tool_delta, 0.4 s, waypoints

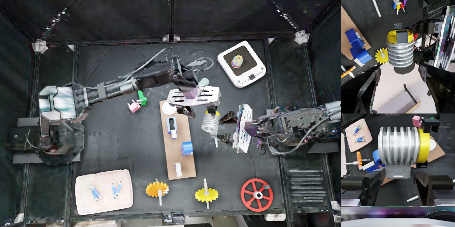R 150 825 144, -73 69 2, 26 25 93, 42. L 98 744 177, 43 84 -33, 86 -49 -11, 55. Camera 1053, 0 97 23, 100 0 0

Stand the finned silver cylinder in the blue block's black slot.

R504495504502500499458 L499500498499500501500
